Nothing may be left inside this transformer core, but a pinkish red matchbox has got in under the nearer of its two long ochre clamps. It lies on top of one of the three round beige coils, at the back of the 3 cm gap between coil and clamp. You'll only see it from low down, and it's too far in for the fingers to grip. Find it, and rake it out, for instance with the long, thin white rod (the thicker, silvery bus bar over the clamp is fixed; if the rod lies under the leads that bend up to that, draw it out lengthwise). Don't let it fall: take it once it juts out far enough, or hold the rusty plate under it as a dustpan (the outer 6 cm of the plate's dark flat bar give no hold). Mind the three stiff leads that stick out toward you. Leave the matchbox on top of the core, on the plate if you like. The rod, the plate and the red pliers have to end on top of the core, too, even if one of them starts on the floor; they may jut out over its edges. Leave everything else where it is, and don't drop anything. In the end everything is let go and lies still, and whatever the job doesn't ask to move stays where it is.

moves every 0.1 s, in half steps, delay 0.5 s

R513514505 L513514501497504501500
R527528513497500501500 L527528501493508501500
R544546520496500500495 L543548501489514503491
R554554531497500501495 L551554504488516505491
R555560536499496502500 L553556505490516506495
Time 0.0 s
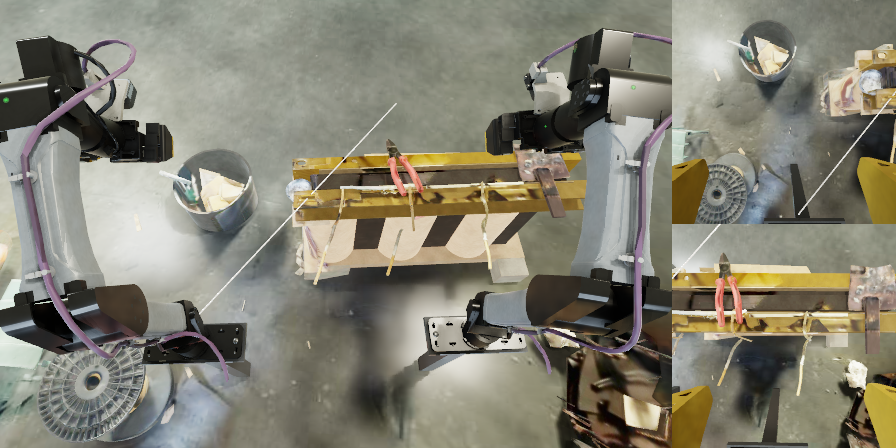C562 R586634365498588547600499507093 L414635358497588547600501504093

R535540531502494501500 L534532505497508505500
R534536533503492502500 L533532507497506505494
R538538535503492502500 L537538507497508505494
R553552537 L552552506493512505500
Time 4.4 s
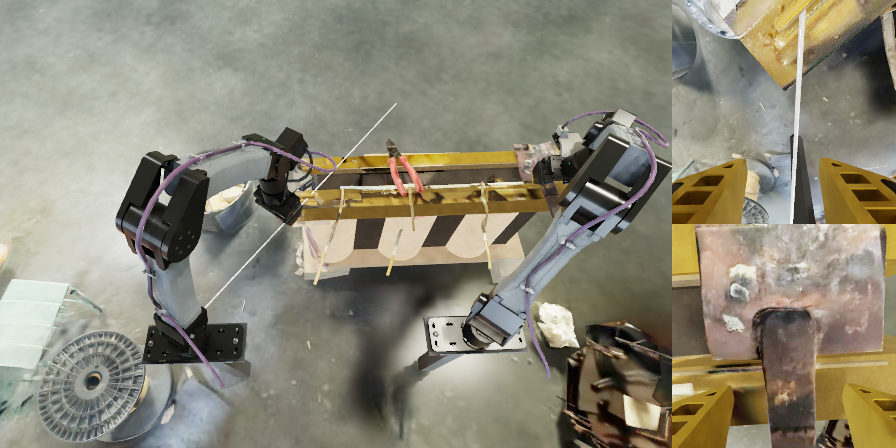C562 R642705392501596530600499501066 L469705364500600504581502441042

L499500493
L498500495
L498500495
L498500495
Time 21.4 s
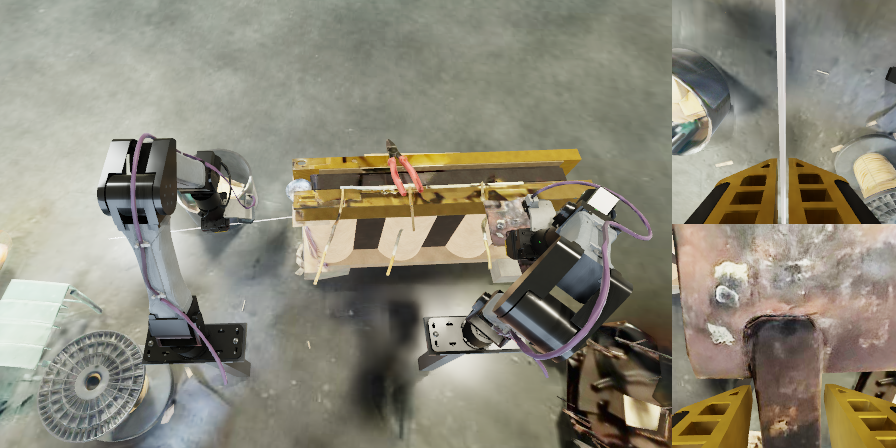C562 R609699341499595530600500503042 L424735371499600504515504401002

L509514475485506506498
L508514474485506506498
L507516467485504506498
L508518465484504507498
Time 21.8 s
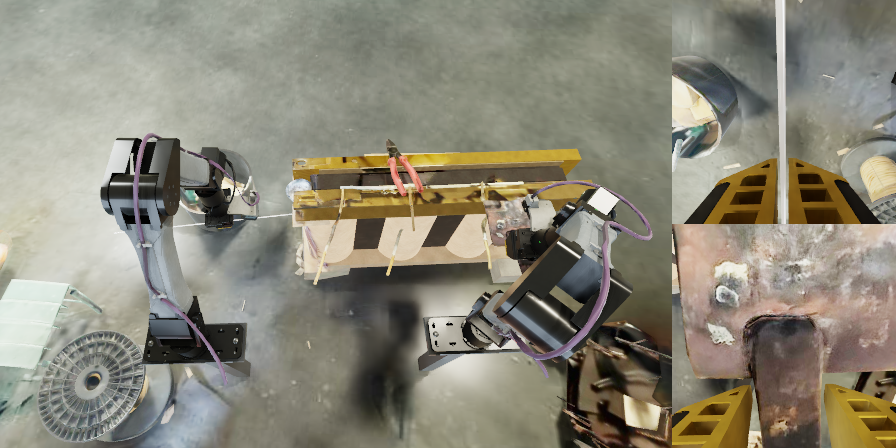C562 R609699341499595530600500503042 L429734374500600506513506401002

L510518466484504507498
L510518466484504507498
L507518467484504507498
L500518468484504507498
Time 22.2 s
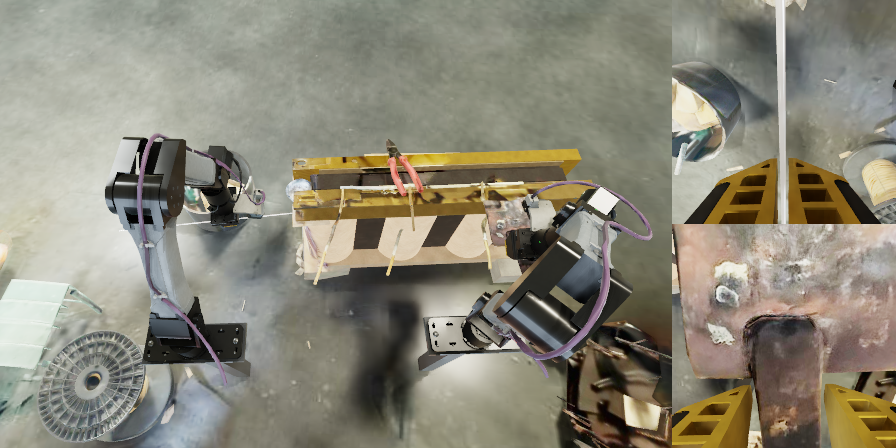C562 R609699341499595530600500503042 L431733375500600507513507401002

L495518468484504507498
L493518468484504507498
L493518468484504507498
L493518468484504507498
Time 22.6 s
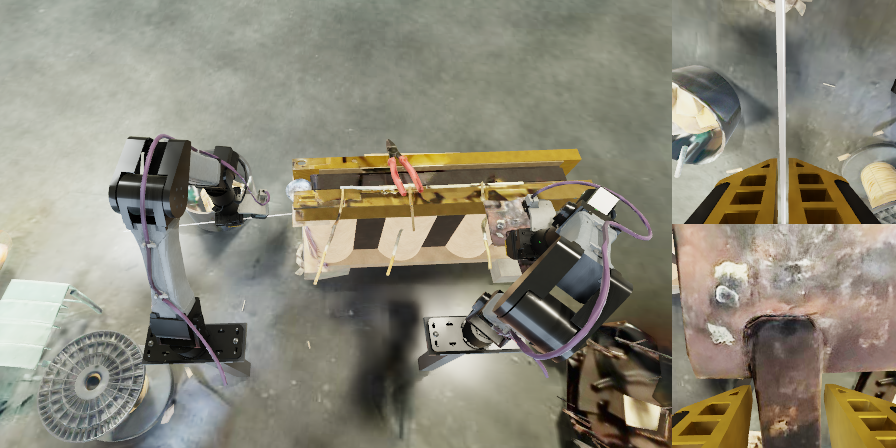C562 R609699341499595530600500503042 L434733374500600507513507401002

L490518469484504507498
L490516469484504507498
L491516472486506508498
L491514474487506507498
L494510483493506505498
L496504491496504502498
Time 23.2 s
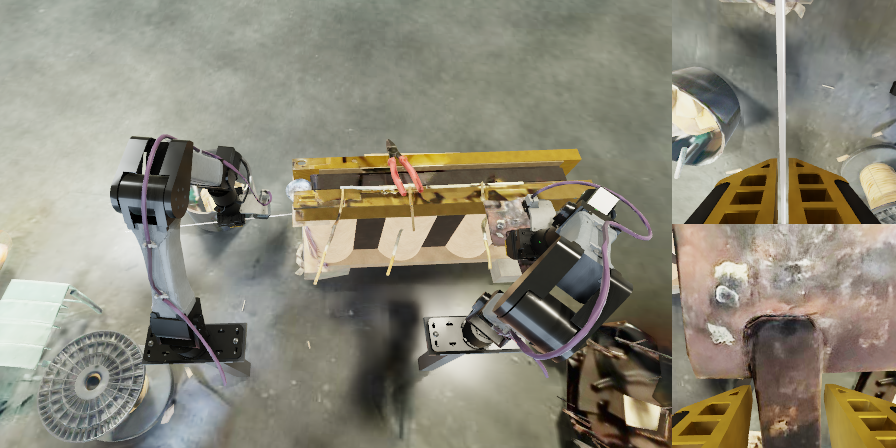C562 R609699341499595530600500503042 L435733374500600506513506401002

L496504491
L497504494
L497504494
L497504494
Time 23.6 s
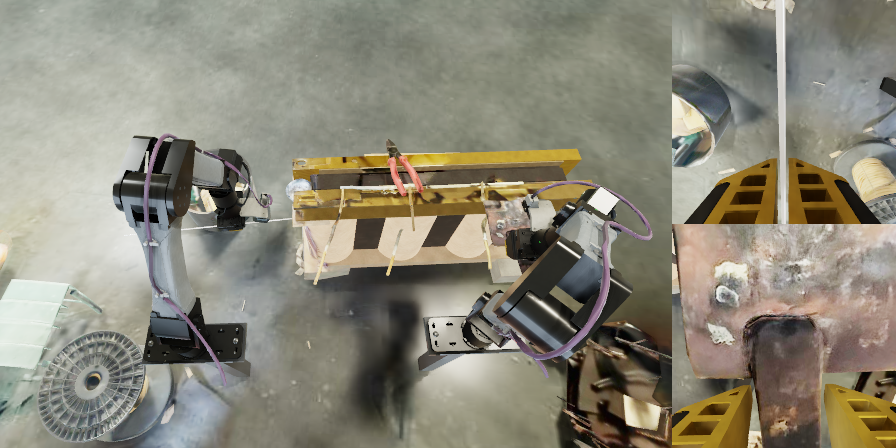C562 R609699341499595530600500503042 L435735372499600502513502401002

L497502494
L496502495
L498502496
L498500496
L498500496
hold
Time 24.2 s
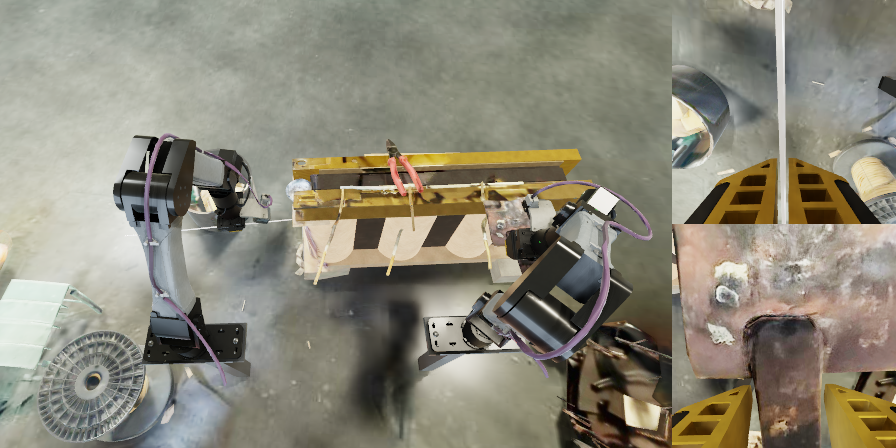C562 R609699341499595530600500503042 L435735371499600501512501401002

hold
L486502497
L472504496499500497498
L472504496
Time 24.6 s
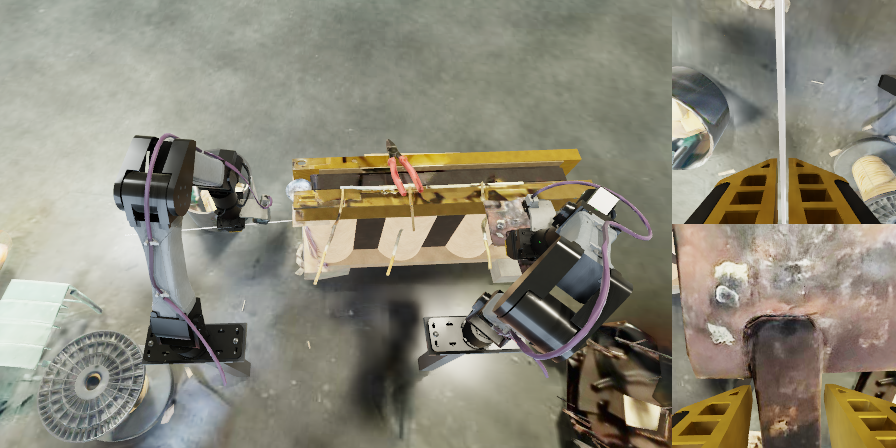C562 R609699341499595530600500503042 L434735371498600501511501401002

L471504495
L474504497
L476502498
L476502498
L481500501
L481500501503498502498
L480498503503498506498
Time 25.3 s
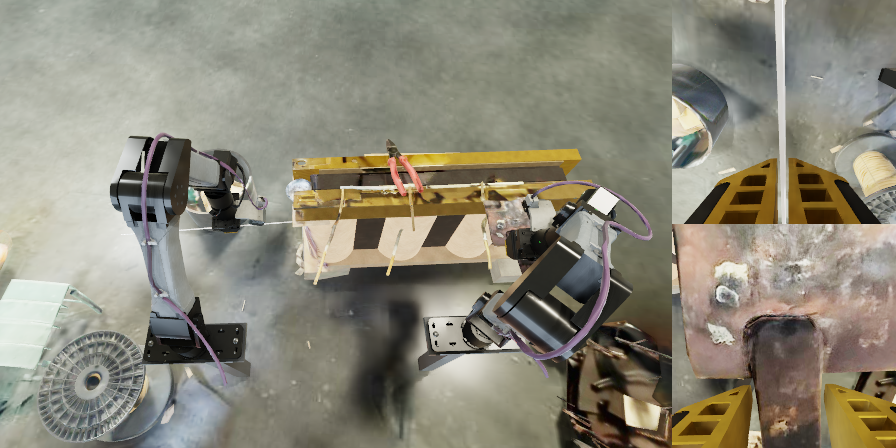C562 R609699341499595530600500503042 L431736370498600499509500400002

L480498503504498509498
L481498505504498509498
L484498505503498506498
L484498507504496505498
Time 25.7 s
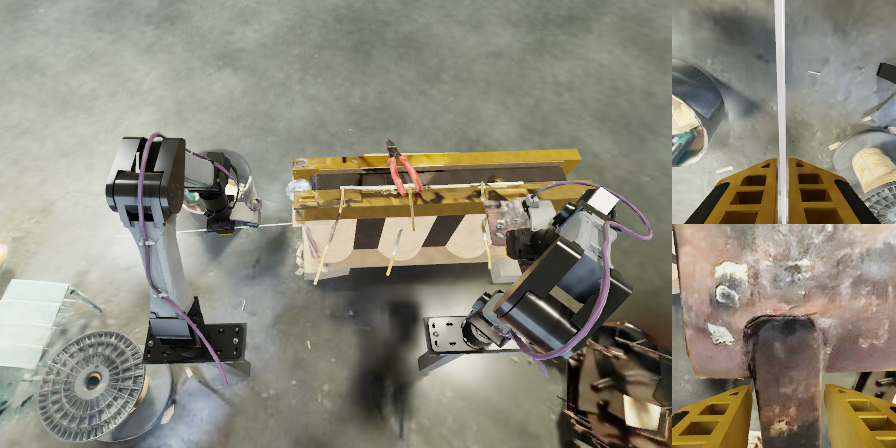C562 R609699341499595530600500503042 L428736369498600498509499400002

L487498507504496505498
L487498507504496505498
L487498507504496505498
L489498507505496503498
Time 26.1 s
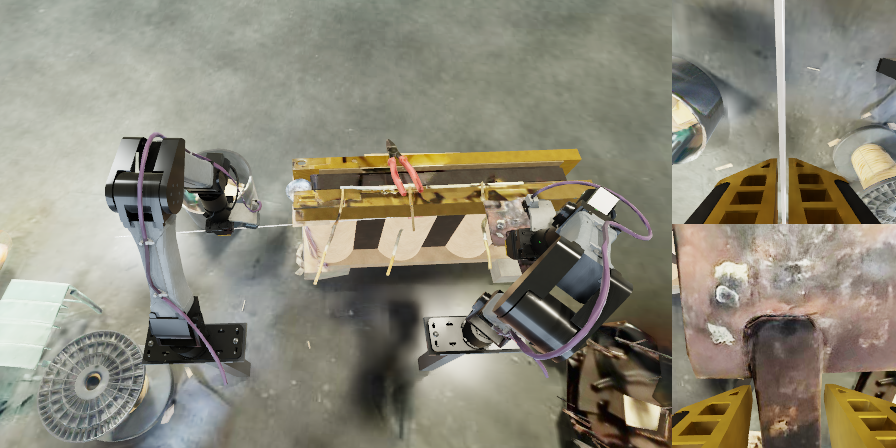C562 R609699341499595530600500503042 L427736368496600498509498400002

L492498507504496500498
L500496512506496497498
L506496515507498495498
L510496515506498494498
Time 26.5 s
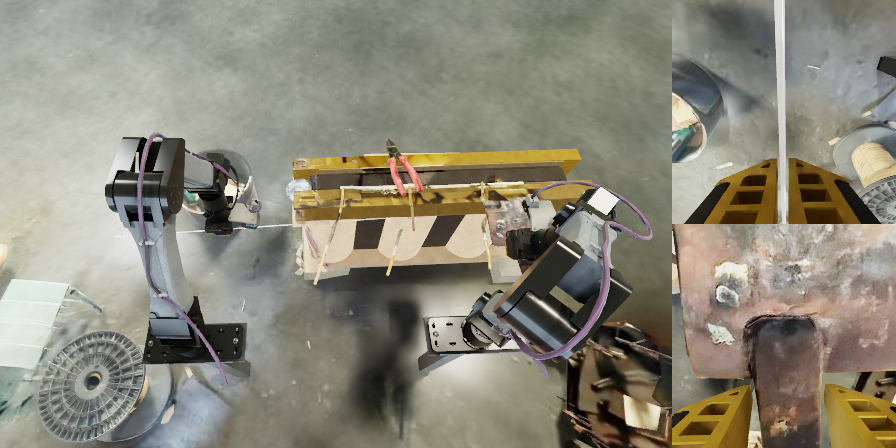C562 R609699341499595530600500503042 L426736368493600498509498400002

L511496513506498494498
L509496512506498494498
L509496512506498494498
L507496511505498496498
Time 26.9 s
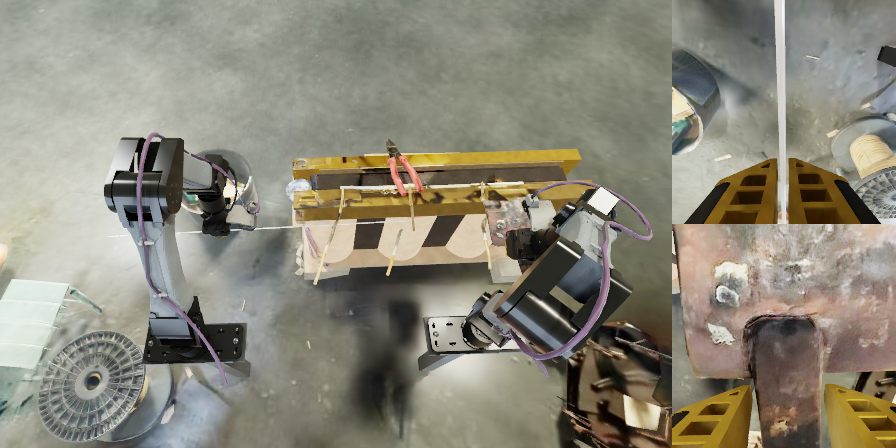C562 R609699341499595530600500503042 L424737367491600497509498400002

L508496509503498495498
L507496508503498495498
L507496508503498495498
L505496507
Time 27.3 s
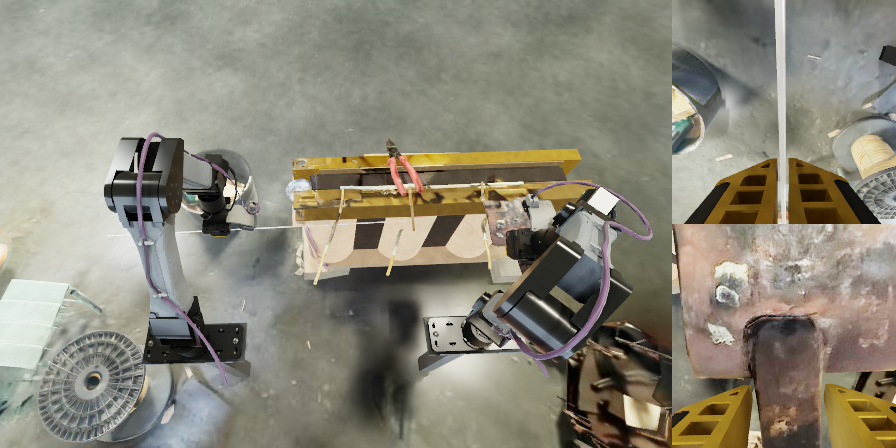C562 R609699341499595530600500503042 L424737368491600498508499400002

L503496506
L502496505
L499494502
L497494501
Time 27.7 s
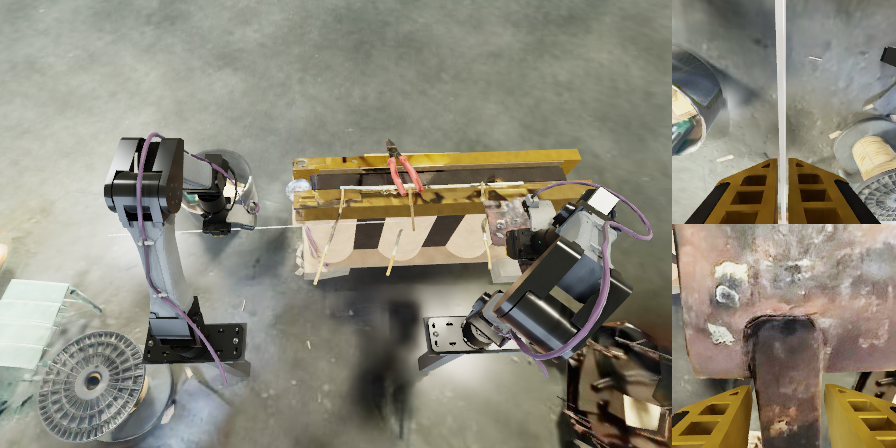C562 R609699341499595530600500503042 L425737368492600498508499400002

L497496501
L498496499
L497496498
L498496496
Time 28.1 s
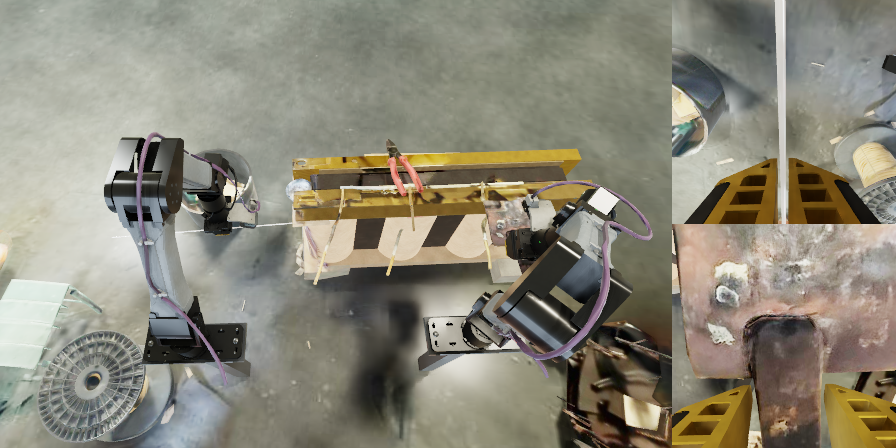C562 R609699341499595530600500503042 L425737369494600500510500401002

L498496496
L498498495
L498498495
L498498495
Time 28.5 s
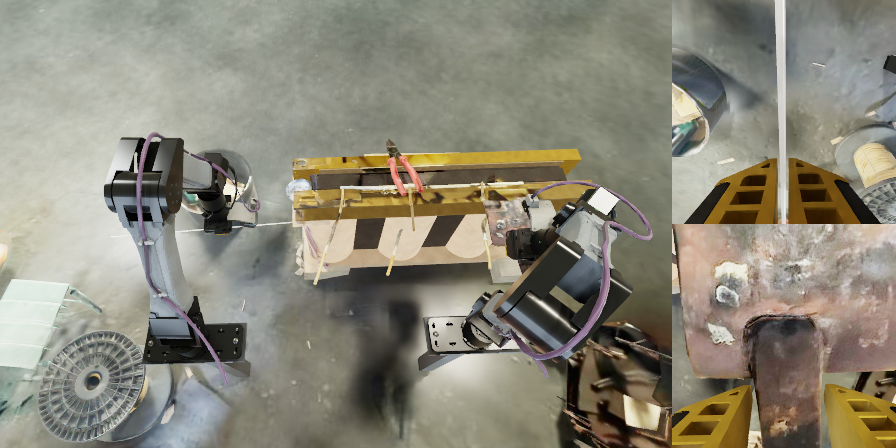C562 R609699341499595530600500503042 L425736370494600500511501401002

L498500496
hold
hold
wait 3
L499500502
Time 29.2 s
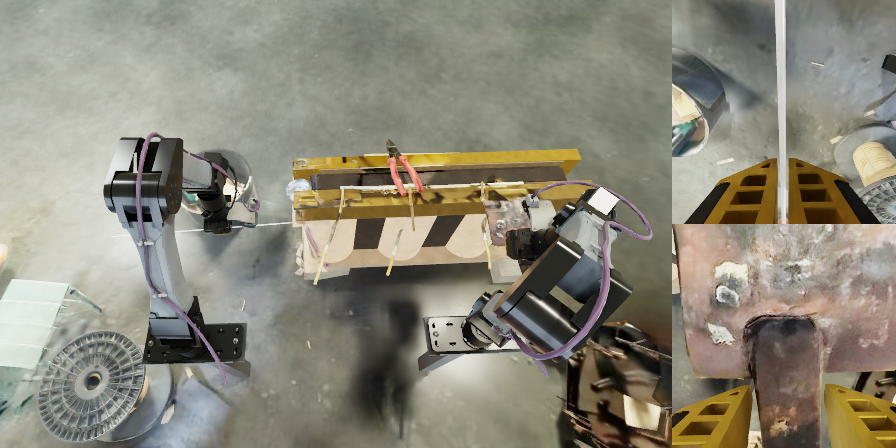C562 R609699341499595530600500503042 L425736369494600500510500401002

L502498504
L505498503501498503498
L508498502
L512500500
L517500498
L523500499
L526500499
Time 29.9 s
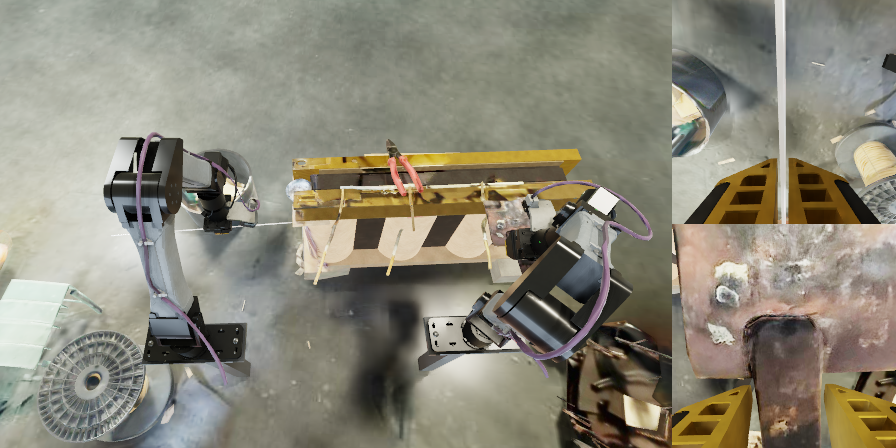C562 R609699341499595530600500503042 L425736370494600500510501400002

L524500498
L524500498500498500498
L524500498
L525500496
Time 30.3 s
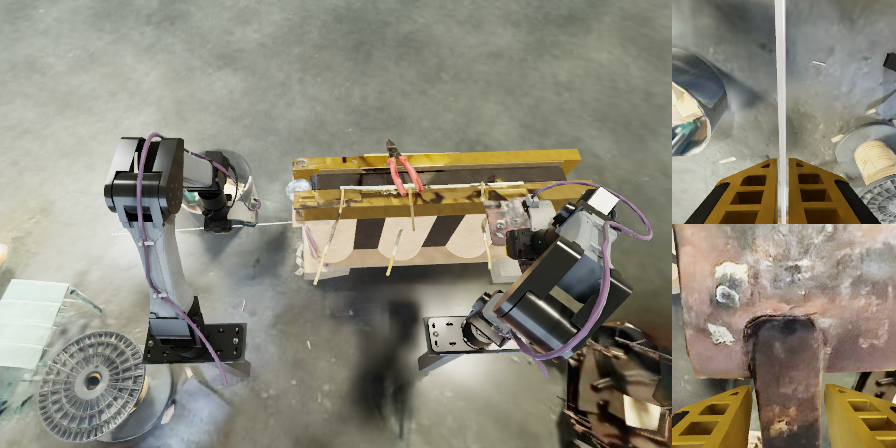C562 R609699341499595530600500503042 L426736370493600500509501400002

L525500496
L524500498
L525500496
L524500498
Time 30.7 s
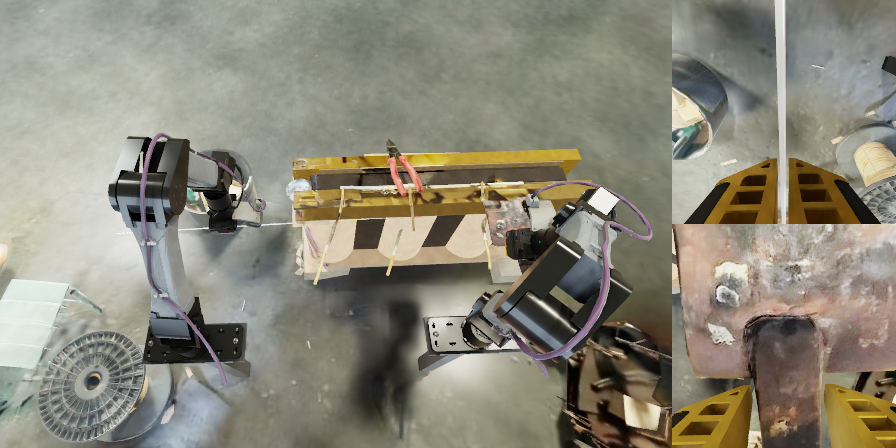C562 R609699341499595530600500503042 L429736370493600500508500400002

L520500497
L513500498
L508500498
L507500499
